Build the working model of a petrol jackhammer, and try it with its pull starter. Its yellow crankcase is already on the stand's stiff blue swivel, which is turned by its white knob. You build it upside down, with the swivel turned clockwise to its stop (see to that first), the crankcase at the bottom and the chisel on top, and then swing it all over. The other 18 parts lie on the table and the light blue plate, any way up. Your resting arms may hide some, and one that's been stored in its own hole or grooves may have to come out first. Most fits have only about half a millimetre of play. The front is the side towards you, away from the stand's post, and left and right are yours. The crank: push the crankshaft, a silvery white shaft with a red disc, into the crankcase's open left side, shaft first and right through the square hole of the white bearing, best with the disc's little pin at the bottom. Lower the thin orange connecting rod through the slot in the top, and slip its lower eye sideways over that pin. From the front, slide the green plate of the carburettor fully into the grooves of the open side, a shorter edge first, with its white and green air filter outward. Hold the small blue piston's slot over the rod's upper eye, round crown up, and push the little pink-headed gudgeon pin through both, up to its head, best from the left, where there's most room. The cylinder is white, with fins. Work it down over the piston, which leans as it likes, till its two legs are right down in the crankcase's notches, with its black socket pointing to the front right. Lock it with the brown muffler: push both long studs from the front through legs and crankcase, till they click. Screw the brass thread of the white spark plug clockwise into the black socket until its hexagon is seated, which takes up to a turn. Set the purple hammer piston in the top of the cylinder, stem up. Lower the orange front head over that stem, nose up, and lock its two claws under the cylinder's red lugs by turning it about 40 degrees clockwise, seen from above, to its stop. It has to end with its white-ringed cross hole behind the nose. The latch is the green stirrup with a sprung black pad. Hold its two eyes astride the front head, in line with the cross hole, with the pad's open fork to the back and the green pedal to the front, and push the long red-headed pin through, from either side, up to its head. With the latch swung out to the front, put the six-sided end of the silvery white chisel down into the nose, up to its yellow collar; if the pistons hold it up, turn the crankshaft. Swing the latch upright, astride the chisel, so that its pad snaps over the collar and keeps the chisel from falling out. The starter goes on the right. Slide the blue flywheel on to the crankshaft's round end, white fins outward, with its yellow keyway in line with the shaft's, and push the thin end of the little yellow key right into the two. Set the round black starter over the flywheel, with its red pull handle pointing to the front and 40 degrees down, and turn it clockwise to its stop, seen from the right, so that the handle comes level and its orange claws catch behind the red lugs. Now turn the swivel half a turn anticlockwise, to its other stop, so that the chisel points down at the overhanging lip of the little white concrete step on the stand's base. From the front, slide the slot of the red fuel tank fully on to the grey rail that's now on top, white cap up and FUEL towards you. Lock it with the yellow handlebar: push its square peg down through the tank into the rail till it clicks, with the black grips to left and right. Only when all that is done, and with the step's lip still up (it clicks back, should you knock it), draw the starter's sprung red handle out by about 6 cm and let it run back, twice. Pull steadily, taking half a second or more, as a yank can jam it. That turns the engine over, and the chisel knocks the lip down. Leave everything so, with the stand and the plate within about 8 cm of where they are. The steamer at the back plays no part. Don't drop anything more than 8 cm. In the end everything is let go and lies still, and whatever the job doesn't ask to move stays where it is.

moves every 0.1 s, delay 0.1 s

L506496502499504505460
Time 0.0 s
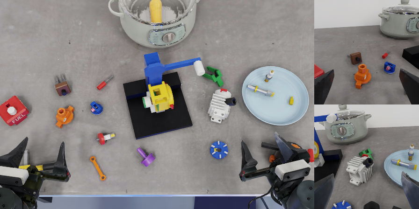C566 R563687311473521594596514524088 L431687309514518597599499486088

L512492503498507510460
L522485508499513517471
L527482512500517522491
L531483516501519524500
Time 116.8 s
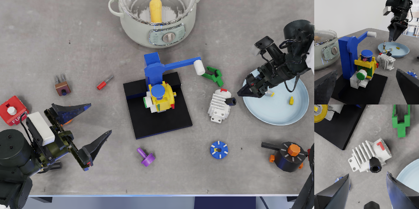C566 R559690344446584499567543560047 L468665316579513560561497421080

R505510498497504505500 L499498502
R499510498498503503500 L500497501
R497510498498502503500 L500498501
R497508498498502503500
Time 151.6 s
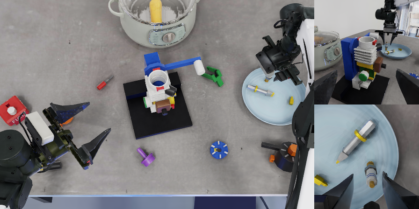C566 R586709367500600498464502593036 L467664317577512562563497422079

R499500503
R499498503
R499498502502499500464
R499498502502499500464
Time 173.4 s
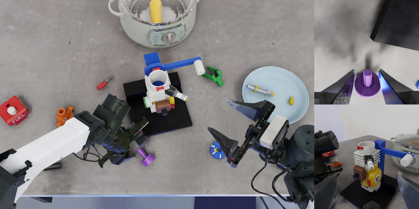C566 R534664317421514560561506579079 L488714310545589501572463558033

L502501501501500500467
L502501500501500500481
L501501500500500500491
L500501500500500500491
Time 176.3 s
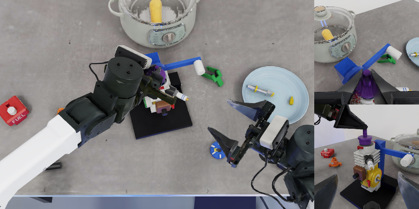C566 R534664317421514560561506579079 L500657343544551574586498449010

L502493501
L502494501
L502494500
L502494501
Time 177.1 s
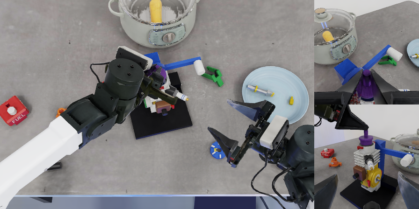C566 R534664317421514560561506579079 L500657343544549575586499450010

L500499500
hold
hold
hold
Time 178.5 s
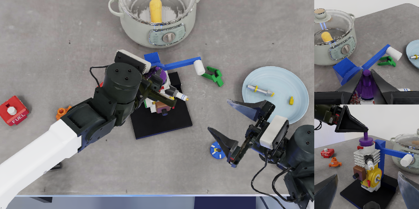C566 R534664317421514560561506579079 L500658343546547575586498449010

L501509500
L501509500
L501507501
L501509500
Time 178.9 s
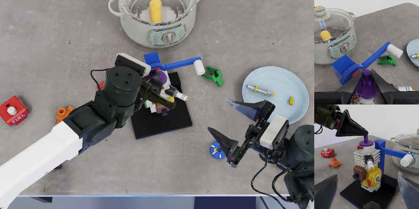C566 R534664317421514560561506579079 L500661343546546576586497449010

L501511500
L501511500
L501511500
L501511500
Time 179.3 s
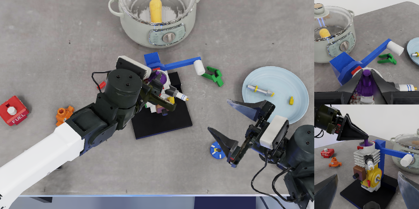C566 R534664317421514560561506579079 L500664343546547575586497449010

L501509500
L501506500
L500503500
L500502500
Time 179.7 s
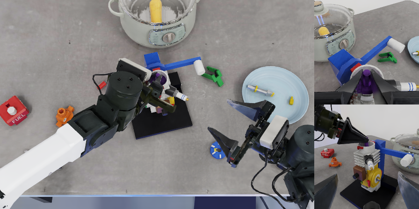C566 R534664317421514560561506579079 L501665343546547575586497449010

L500503500
L500503500
L500502500
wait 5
L500501500500500500514
L500501500500500500510
L500501500500500500508
hold
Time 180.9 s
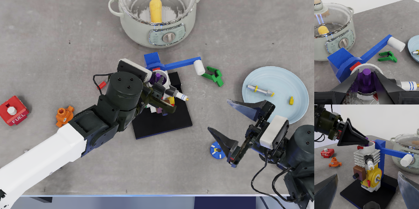C566 R534664317421514560561506579079 L501666343546547575586498449020

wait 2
L494495492
L489491484
L479495480494494500500
L471504481488487499500
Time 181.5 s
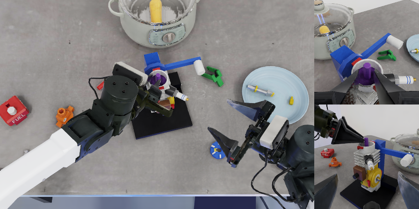C566 R534664317421514560561506579079 L498664339546547575586497449020

L464520487483480500533
L464527493481477499533
L461533496480472499521
L458533497480468499500
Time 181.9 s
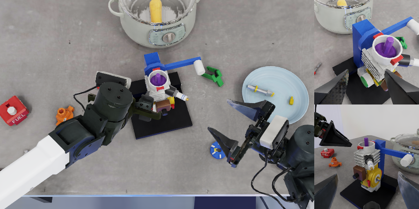C566 R534664317421514560561506579079 L486672334528563572596486475052

L455535497482463500500
L453536497484461501500
L452537498488459503500
L453536498491458504500
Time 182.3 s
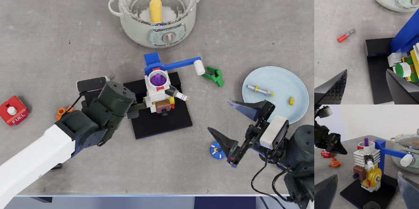C566 R534664317421514560561506579079 L471684334500577564597486517053

L452532497495457506500
L451529495498457507500
L448526495502457510500
L446524495505458513500
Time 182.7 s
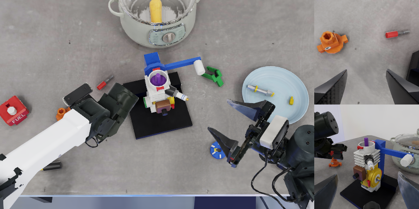C566 R534664317421514560561506579079 L453698332461580546572496569053

L452523500506470511500
L459523505506481508500
L476512505504492505500
L490503503502497503500
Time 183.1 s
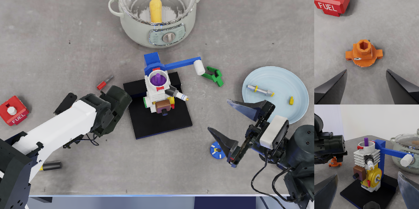C566 R534664317421514560561506579079 L439708333442574536549497587053

L496497500501500503500
L497497499
L497497499500500503500
L497497498500500503500
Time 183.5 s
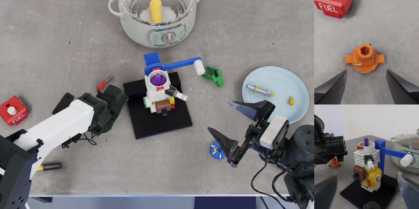C566 R534664317421514560561506579079 L439707333442573536549496587053

L497498498
L498499499
hold
hold
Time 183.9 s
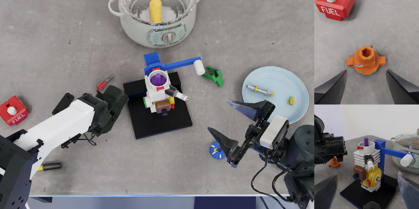C566 R534664317421514560561506579079 L438707333441572536550497587053

hold
hold
L494505503500499501500
L490509505500499502500
L489511506501499502500
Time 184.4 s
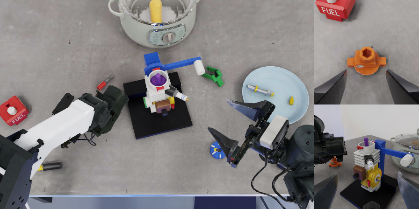C566 R534664317421514560561506579079 L437708333440571536549498587053

L492507505
L494506505
L495506505
L495507504
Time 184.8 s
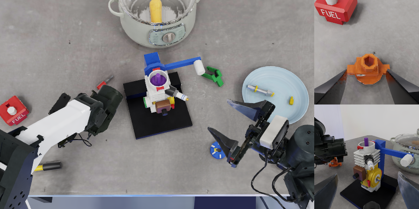C566 R534664317421514560561506579079 L434710335438570536548498587053

L495507504
L497506503
L497506503
L497506503
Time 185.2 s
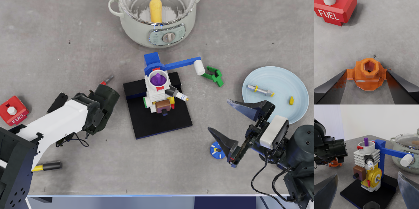C566 R534664317421514560561506579079 L432712336438570536548498588053

L497505502
L499503501
L500502501
L500502501499500500460
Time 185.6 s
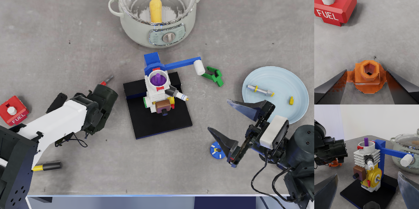C566 R534664317421514560561506579079 L431713336438570536548498588053

L500502500499500500460
L500502500500500500460
L500502500500500500470
L500502500500500500470
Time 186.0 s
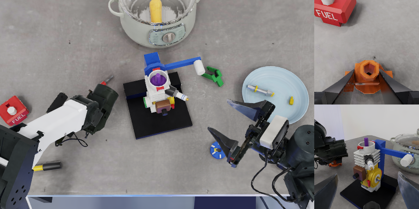C566 R534664317421514560561506579079 L431713337438570536548498588031

L500502499499500500470
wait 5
L503486501499501499490
L505471502499503499490
L519458510497512497490
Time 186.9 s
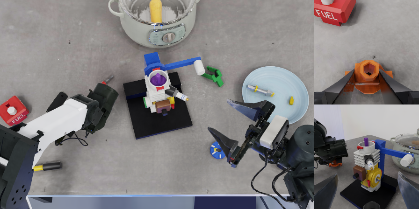C566 R534664317421514560561506579079 L432711337439571535549499587031

L533454516495520495490
L543457517493527494490
L544458514492530495490
L544456510494531496490
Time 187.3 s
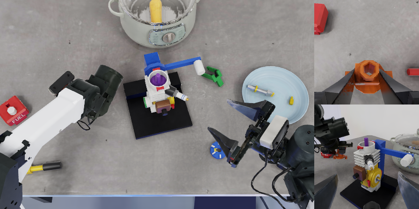C566 R534664317421514560561506579079 L446695343458579544572500569031

L544454507496532496490
L543451503499532497490
L542450501500532497490
L538450497502532498490
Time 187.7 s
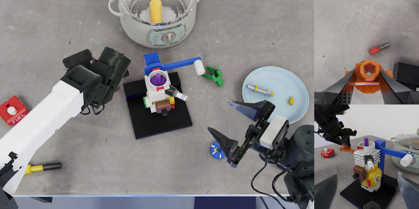C566 R534664317421514560561506579079 L463679346483583552593497536031

L536450494503531498490
L532454493505529498490
L531457492506527498490
L532462493507527499490
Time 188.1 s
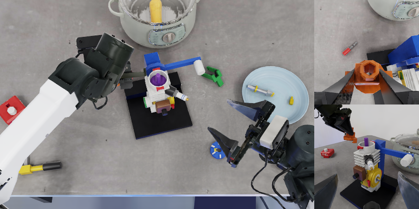C566 R534664317421514560561506579079 L475664343506582557600493500031

L535465495509528498490
L539472498511529498490
L543476501513529497490
L543483502514527496490
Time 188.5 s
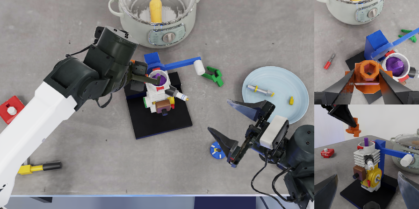C566 R534664317421514560561506579079 L489656342527577558593493465031

L541489502514524496490
L526500503510515497490
L514506503507507498490
L505502504504502498490
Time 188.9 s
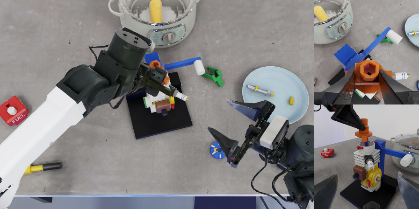C566 R534664317421514560561506579079 L498658342540571557584496446031

L502496502503500498490
L501495501
L500495501
L500493501
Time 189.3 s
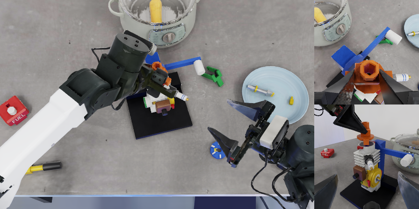C566 R534664317421514560561506579079 L499659343542570558583496445031

L500493501
L501493501
L501494501
L500495501
L500496501
L501498501
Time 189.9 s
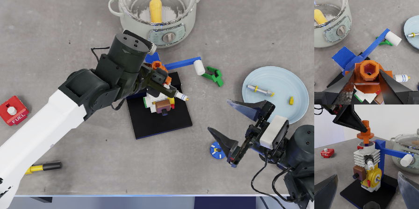C566 R534664317421514560561506579079 L499658343542569558583496445031

hold
hold
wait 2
L500503500
L501506499
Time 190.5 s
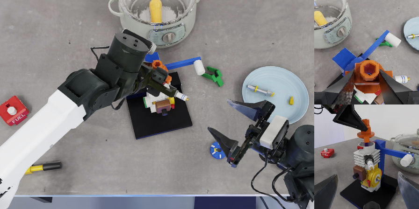C566 R534664317421514560561506579079 L499657343542569559583496445031

L500507499
L500505499
L500503500
L500503500
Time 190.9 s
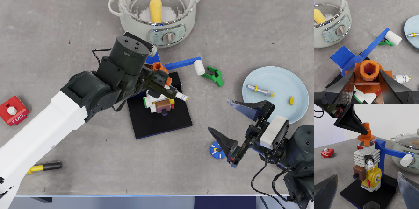C566 R534664317421514560561506579079 L500660343542569559583496445031

L499504500
L499503499
L499502499
L500502500
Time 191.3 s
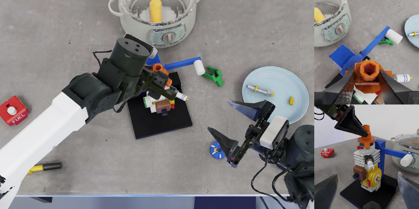C566 R534664317421514560561506579079 L500661343542569559583496445031

L500503500
L500504500
L500504500
L500506499
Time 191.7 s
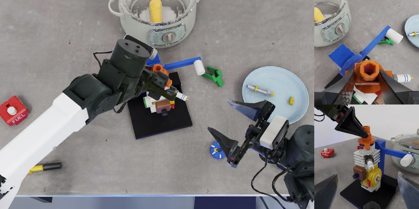C566 R534664317421514560561506579079 L500662343542569559583496445031

L500508499
L499507499
L499503499
L499503499
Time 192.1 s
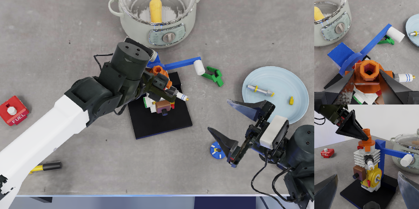C566 R534664317421514560561506579079 L500664343542568560583496445031

L499503499
L499503500
L499503499
L499503499
L499503500
L500502500
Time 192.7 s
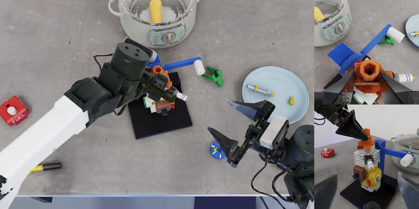C566 R534664317421514560561506579079 L500664343542568560583496445031

L500502499
L499502499
L499502499
L500502500
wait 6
L499503499499505500490
L499504498499511501490
L500505496498516501490
L500507495498517502490
L501507495498517502490
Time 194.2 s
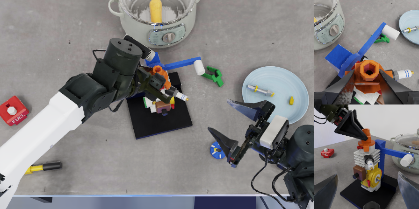C566 R534664317421514560561506579079 L500664343550568554576496435031

L500506496499517502490
L500506496499517502490
L499506496499517502490
L499506497500516502490
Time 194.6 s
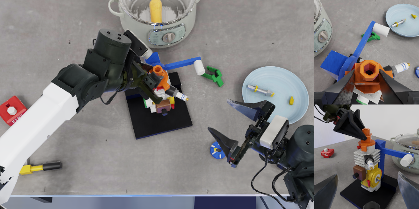C566 R534664317421514560561506579079 L500664343559568543562496421031

L499505497500516502490
L499506497500516503490
L499505497500516502490
L499505498500516502490
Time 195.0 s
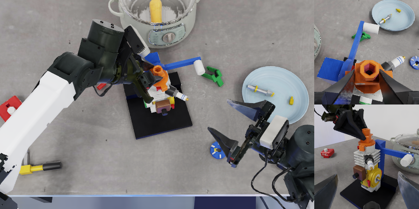C566 R534664317421514560561506579079 L500664343567568530543497410031

L499505498500516503490
L498505498501516503490
L498506499501515503490
L498505499501510502490
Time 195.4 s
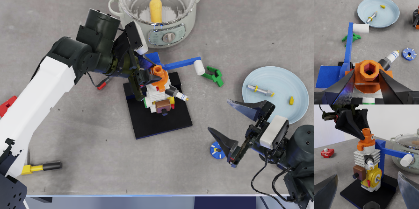C566 R534664317421514560561506579079 L500664343571568516524497403031

L497505499500504502490
L497506499501502503490
L498505499501502502490
L498505499501502502490
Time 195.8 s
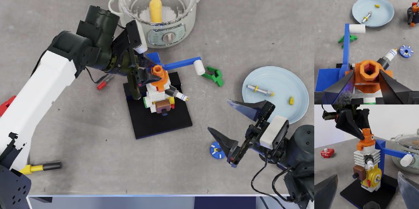C566 R534664317421514560561506579079 L500664343572568514522497403031

L498505499501502502490
L498505499
L498505499
L499502500500500501514
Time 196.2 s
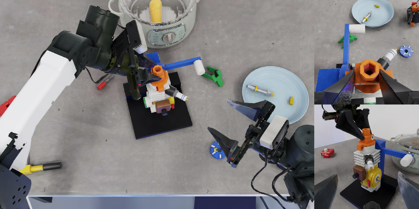C566 R534664317421514560561506579079 L500664343572568514522497402031

L500500500500500500512
L500500501500500500510
L501495503
L501495503
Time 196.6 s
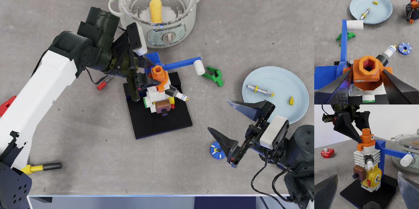C566 R534664317421514560561506579079 L500665343571569512520496402042

L501495502
L502494502
L502495502
L501495502
L501495502
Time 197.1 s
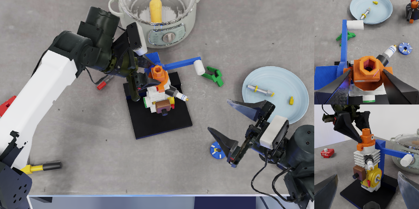C566 R534664317421514560561506579079 L500665343571569513521496402042

L501495501
L501496501
L501497500
L501497500
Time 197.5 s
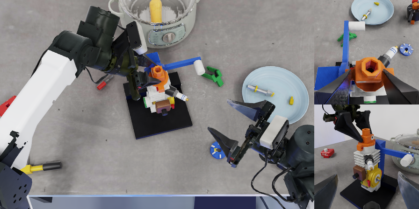C566 R534664317421514560561506579079 L500665344571569514522497402042

hold
hold
hold
hold
R502501513497502497477 L488491499499499500500
